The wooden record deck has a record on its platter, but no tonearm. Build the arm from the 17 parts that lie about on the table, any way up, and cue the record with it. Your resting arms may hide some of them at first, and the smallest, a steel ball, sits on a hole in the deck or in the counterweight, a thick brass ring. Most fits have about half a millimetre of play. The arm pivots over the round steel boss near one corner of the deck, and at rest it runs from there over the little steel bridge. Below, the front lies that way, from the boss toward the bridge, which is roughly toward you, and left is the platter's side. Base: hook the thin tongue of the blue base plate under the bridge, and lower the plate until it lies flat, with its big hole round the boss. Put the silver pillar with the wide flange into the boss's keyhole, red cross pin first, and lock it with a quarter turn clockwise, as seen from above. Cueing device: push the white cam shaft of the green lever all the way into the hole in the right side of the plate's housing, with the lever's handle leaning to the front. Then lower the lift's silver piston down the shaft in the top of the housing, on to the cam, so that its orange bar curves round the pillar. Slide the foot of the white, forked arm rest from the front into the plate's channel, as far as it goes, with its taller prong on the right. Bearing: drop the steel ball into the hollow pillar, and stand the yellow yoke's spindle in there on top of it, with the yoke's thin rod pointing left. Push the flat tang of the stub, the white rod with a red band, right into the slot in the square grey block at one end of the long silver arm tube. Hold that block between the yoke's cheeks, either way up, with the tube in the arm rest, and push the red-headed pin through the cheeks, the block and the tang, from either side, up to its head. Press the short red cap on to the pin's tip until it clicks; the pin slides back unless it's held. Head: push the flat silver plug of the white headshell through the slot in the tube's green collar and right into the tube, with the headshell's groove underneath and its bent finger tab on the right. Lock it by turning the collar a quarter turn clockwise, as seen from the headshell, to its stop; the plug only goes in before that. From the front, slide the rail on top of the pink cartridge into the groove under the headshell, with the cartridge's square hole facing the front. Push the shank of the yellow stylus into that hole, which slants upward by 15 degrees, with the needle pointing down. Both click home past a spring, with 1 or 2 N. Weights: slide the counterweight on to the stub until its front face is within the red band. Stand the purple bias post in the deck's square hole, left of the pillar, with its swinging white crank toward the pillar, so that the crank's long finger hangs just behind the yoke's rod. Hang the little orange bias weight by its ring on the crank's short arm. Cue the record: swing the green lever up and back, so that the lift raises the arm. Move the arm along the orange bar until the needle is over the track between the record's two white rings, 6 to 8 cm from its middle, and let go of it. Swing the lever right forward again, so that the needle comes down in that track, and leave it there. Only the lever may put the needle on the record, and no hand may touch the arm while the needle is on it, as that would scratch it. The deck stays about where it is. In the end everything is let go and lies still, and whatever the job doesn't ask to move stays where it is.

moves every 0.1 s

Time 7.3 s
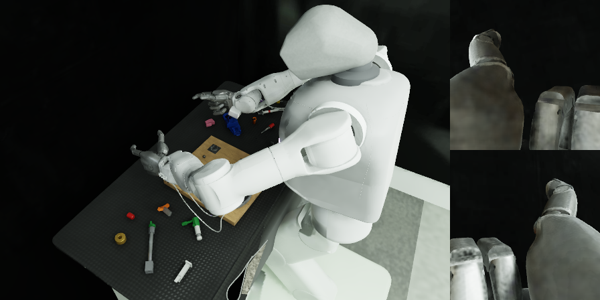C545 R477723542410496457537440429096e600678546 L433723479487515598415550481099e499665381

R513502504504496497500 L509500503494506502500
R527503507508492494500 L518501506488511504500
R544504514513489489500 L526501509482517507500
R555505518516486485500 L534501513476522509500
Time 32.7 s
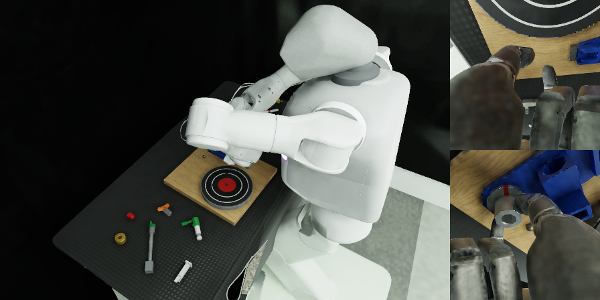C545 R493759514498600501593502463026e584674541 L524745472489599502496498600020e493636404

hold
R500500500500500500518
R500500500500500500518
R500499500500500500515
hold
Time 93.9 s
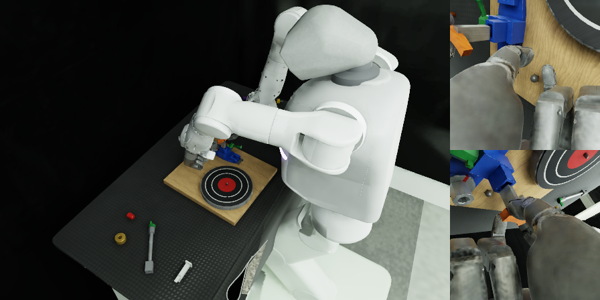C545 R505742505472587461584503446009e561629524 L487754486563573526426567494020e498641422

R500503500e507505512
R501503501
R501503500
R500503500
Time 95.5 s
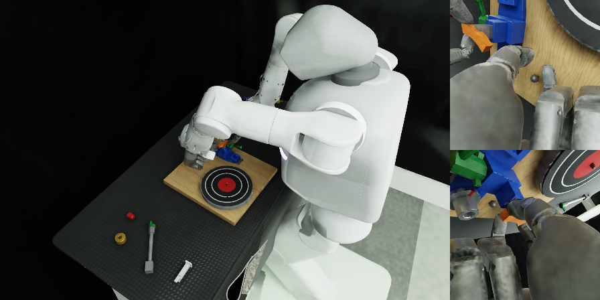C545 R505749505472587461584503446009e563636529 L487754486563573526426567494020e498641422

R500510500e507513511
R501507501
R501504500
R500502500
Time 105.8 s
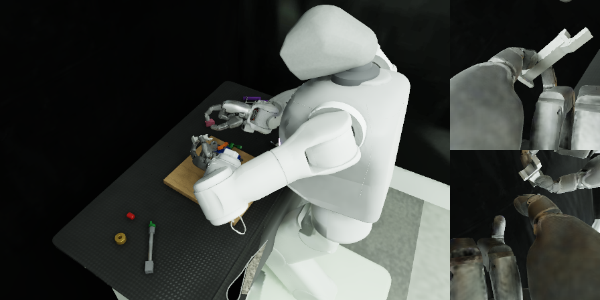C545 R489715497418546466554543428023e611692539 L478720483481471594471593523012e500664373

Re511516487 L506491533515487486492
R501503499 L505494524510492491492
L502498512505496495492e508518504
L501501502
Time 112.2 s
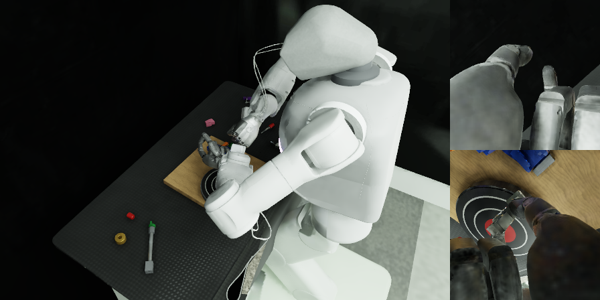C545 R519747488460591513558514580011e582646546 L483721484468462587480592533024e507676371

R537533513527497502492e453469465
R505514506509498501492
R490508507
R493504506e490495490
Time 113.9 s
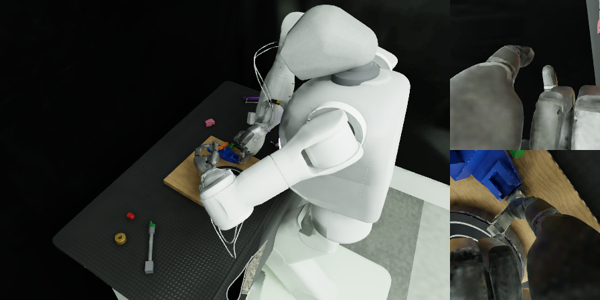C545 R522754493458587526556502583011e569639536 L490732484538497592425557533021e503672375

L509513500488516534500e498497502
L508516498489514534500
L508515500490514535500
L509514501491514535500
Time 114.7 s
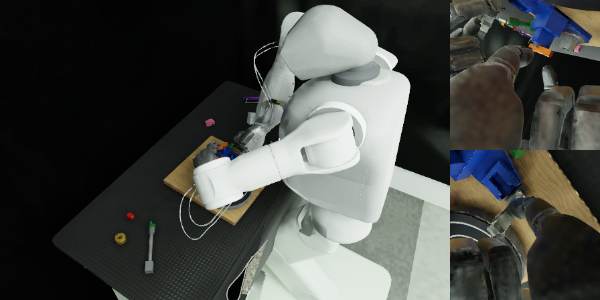C545 R522754493458587526556502583011e569639536 L497745483537565567423481561021e498665383

L508511501497513529500
L506508501498510522500
L504505502499507515500e502505499
L502503500500503507500e503508492
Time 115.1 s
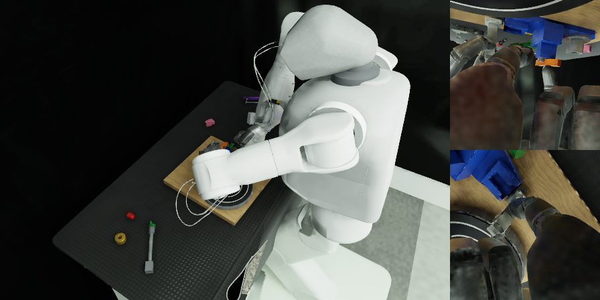C545 R522754493458587526556502583011e569639536 L500748484522577560445459572021e497663388

L500502498
hold
hold
hold
R499500501
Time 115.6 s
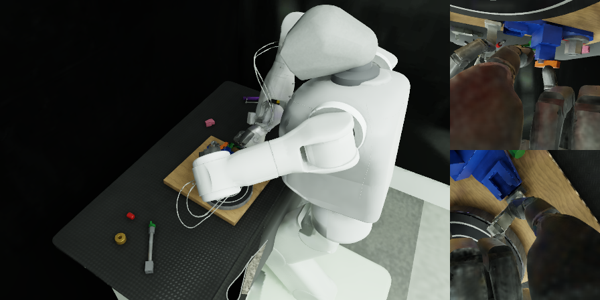C545 R522754493458587526556502583011e569638536 L500749484521577560445458572021e497664387

R497501503499501501492
R497501502
R498500501e489492488
R498500501e487490485
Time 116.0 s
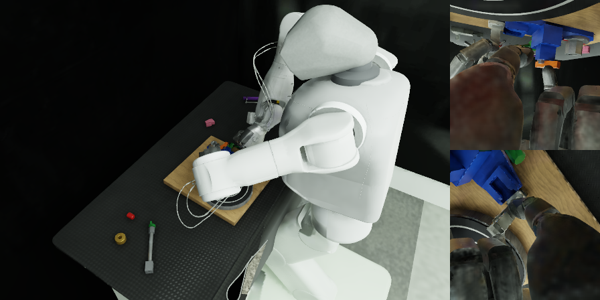C545 R521755494458587526557503582011e567638534 L500749484521577560445458572021e497664387

R497499500
R498501501
R498501501
hold
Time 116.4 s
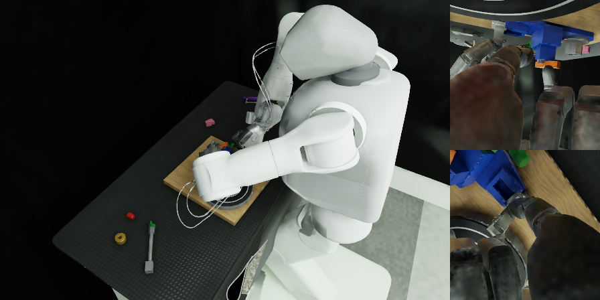C545 R520755494458587526557503582011e566637533 L500749484521577560445458572021e497664387

R499501500e495497494
R498501501e495497494
R498500501
R498500502
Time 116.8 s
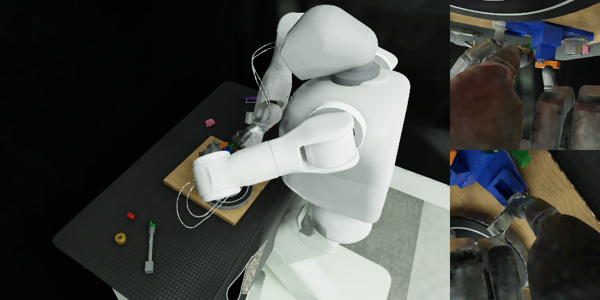C545 R520755494458587525557503582011e565636531 L500749484521577560445458572021e497664387

R497500503
R497500503
R498500502
R498500502
R498500502
R498500502
R498500502
R498500502
R498500502
R499500502
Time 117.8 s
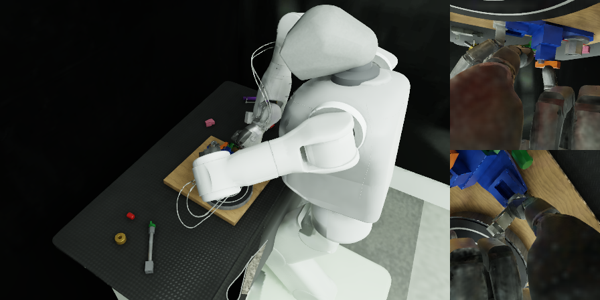C545 R519755495458587525557503582011e565636531 L500749484521577560445458572021e497664387

R499500502
hold
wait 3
R500500500501500501492
R499500500501500503492
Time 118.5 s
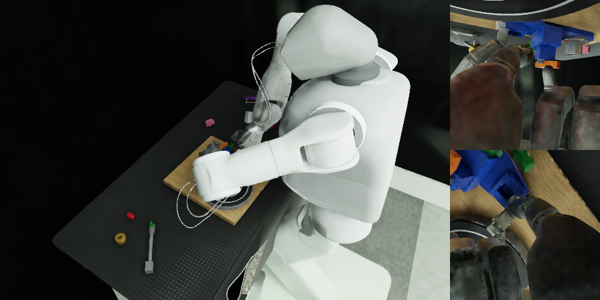C545 R519755495457586526557503582011e565636531 L500749484521577560445458572021e497664387

R498500501
R498500501
R497500502
R497500502
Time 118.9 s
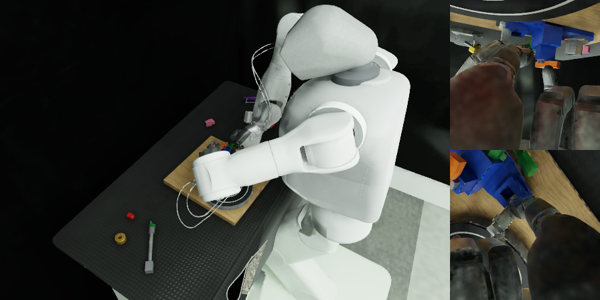C545 R518755496456586527557504582011e565637531 L500749484521577560445458572021e497664387

hold
hold
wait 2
R498500501
R495500503
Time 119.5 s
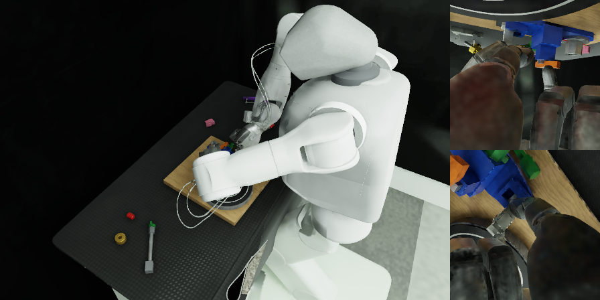C545 R517755496456586526557504582011e565637531 L500749484521577560445458572021e497664387

R495500503
R495500503
R497500502
R497500502
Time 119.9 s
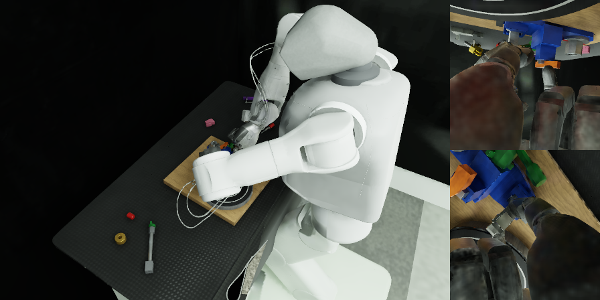C545 R515755498456586527557504582011e565637531 L500749484521577560445458572021e497664387

R498500501
hold
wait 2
R500500500501500500519
R500500500501500500519
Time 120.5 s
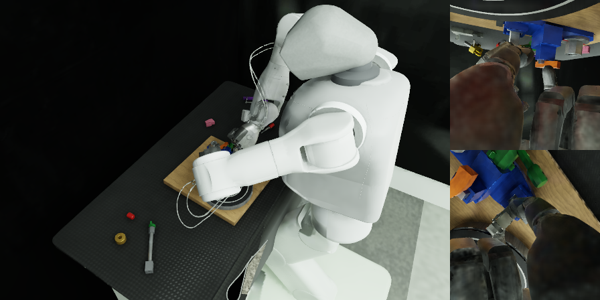C545 R515755498456586527557503582017e565637531 L500749484521577560445458572021e497664387

R499500501500500500512
hold
hold
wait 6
R504493498 L492501507492498502507
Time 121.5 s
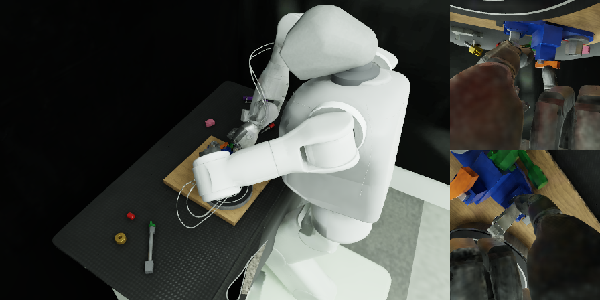C545 R515754498456586527557503582025e565636532 L499749484520579558444460573021e497663389

R507487495 L484502513484497504507
R505480499495504499500 L474502522475495507500
R503475503490508498500 L467503528468492509500
R495476512481515495500 L468501530468493509500
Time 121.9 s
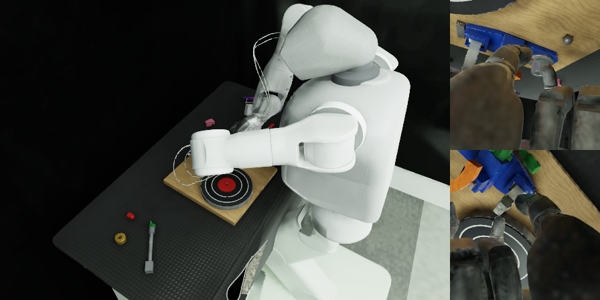C545 R517746498461590520564511576025e571631536 L487751493507597523440486578024e495655401

R489479519473521492500 L470501529470494508500
R487481523470523491500 L484508518482497505500
R487483523470522491500 L498515509494500502500
R487486523470522491500 L500512501
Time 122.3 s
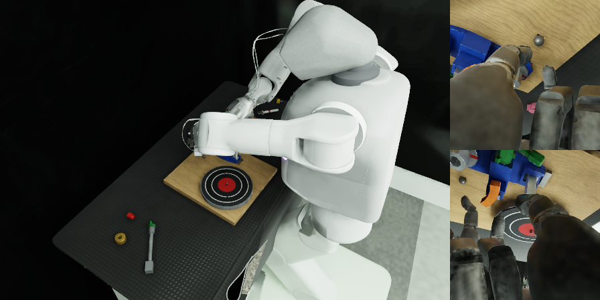C545 R512738507476596487587527541025e582634545 L481755500500600500437500577024e498654416

R487488523469522490500 L501503501
R487490523468521490500
R487492523469521490500
R487493523469521491500
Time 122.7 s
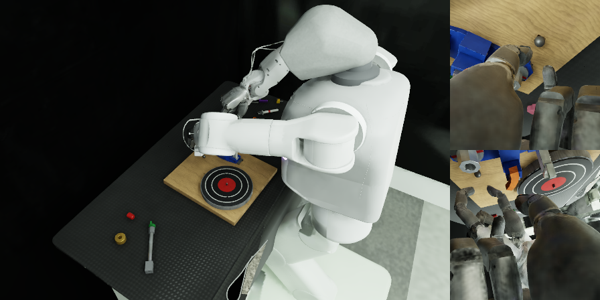C545 R506733516479584450597522497025e590645551 L481756500500600500437500577024e498655416

R486493523468521492500
R486495523469522492500
R485495522469522492500
R483495521469523494500
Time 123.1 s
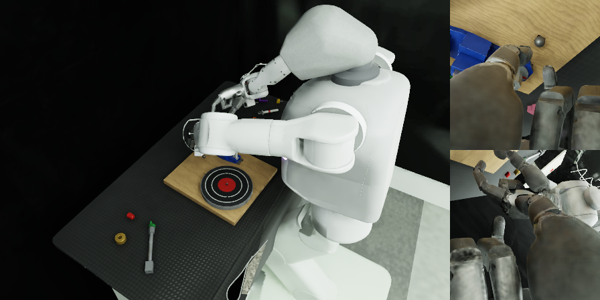C545 R498730526465555424591500458025e595656552 L481756500500600500437500577024e498655416

R482495521469523495500e514530499
R482495521469524495500e514529498
R482497521470525495500
R479496519471526497500
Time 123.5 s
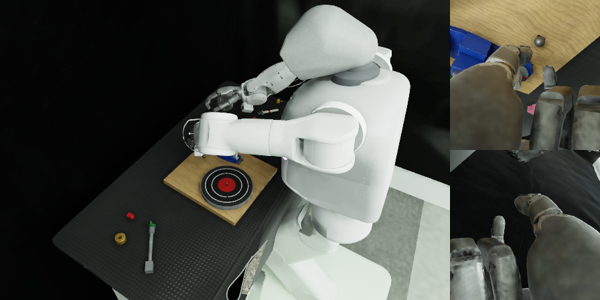C545 R489727535437521425569469434025e599667550 L481756500500600500437500577024e498655416

R477493518472527498500
R477494515476525499500
R478495513479523500500e498520491
R482496507484518500500e498518492
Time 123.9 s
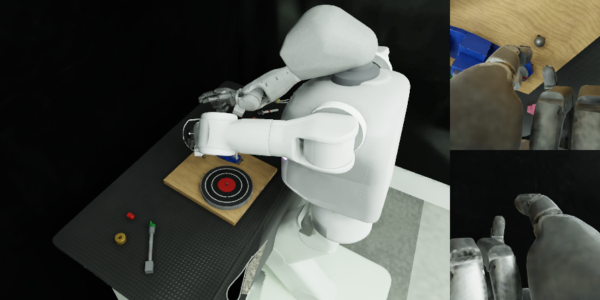C545 R479723542414499450542445428025e599674548 L481756500500600500437500577024e498655416

R487498503490512500500
R493499501495506500500
hold
hold
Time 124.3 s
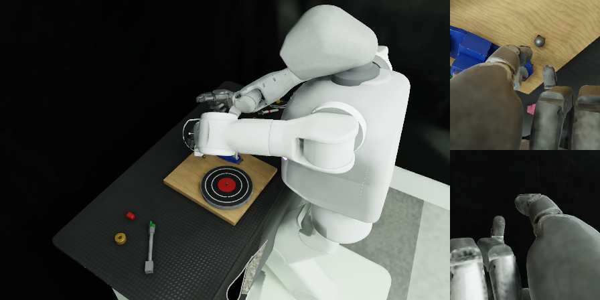C545 R477723543410496457537440429025e598677546 L481756500500600500437500577024e498655417

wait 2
L500509499
L500518499
L501516500
L501511500
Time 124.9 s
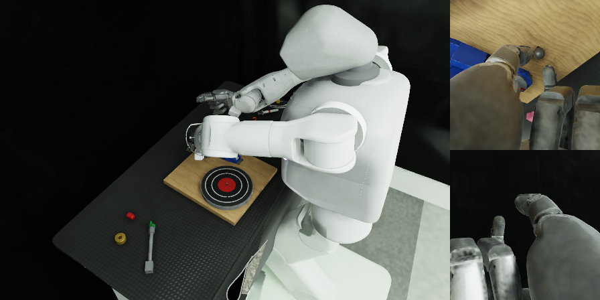C545 R477723543410496457537440429025e598677546 L481761500500600500437500577024e500659418

L500508500
L500506500
L500502500
hold
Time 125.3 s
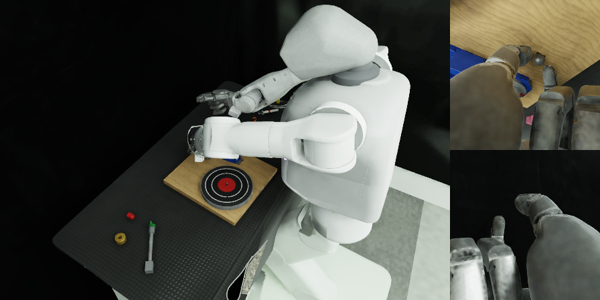C545 R477723543410496457537440429025e598677546 L481763500500600500437500577024e500660418

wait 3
L500501500500500500491
L500502500500500500491
hold
hold
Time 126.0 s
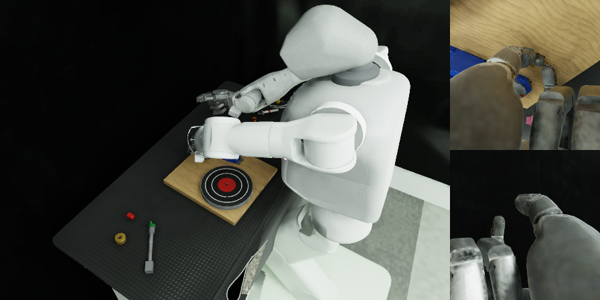C545 R477723543410496457537440429025e598677546 L481764500500600500437500577017e501661419

hold
hold
L500500500500500500483
L500500500500500500483
L500500500500500500494
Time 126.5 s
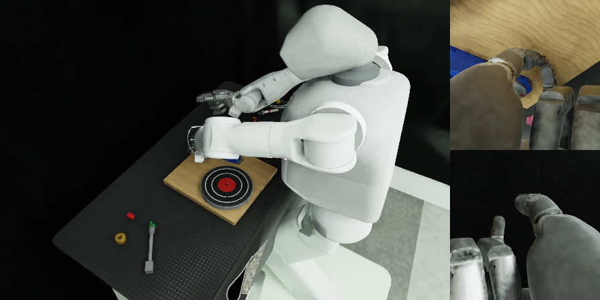C545 R477723543410496457537440429025e598677546 L481764500500600500437500577009e500660418

L500500500500500500494
L500500500500500500494
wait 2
L500492500
L500484500
L498478500
L499475500
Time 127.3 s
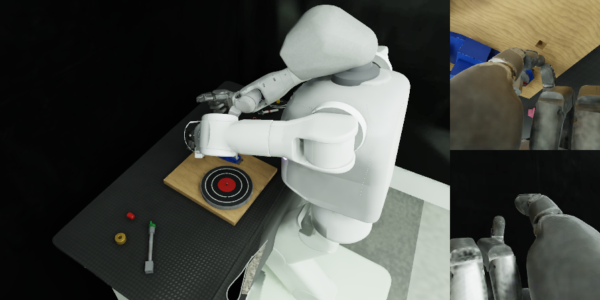C545 R477723543410496457537440429025e598677546 L482757500500600500437500578009e498656417

L498484500
L498496500
hold
hold
L506496509501508500494
